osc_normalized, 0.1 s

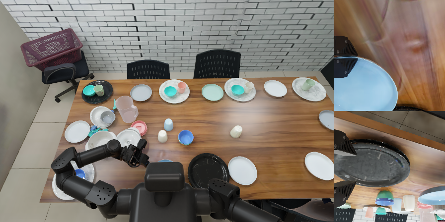R 72 -353 110, 77 33 -55, 50 21 84, 49. L 231 82 91, -16 -40 -90, -34 -84 43, 4. Camera -89 -24 1273, 55 0 -84, -1 -100 -1

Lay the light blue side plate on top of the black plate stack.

[0.000, 0.000, 0.000, 0.000, 0.000, 0.000, 0.07, 0.000, 0.000, 0.000, 0.000, 0.000, 0.000, 1.00]
